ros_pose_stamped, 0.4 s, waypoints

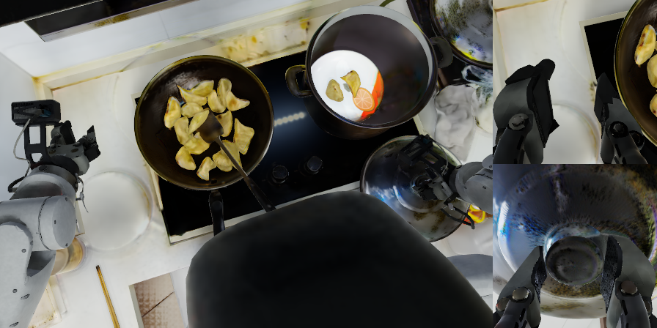R 169 -425 112, 15 6 -99, 34 -94 -1, 45. L 465 268 293, 73 -16 -67, -21 -98 0, 29. Camera 185 17 995, 18 -5 -98, -30 -96 0
right_pose: {position: {x: 0.1687, y: -0.4252, z: 0.1123}, orientation: {x: -0.982, y: -0.171, z: -0.077, w: 0.017}}
right_gripper: {position: 0.0449}
left_pose: {position: {x: 0.4647, y: 0.2680, z: 0.2934}, orientation: {x: 0.908, y: -0.098, z: 0.405, w: 0.043}}
left_gripper: {position: 0.0289}

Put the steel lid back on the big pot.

right_pose: {position: {x: 0.1705, y: -0.4250, z: 0.1140}, orientation: {x: -0.982, y: -0.171, z: -0.079, w: 0.017}}
right_gripper: {position: 0.0000}
left_pose: {position: {x: 0.4640, y: 0.2675, z: 0.2933}, orientation: {x: 0.909, y: -0.098, z: 0.402, w: 0.044}}
left_gripper: {position: 0.0298}
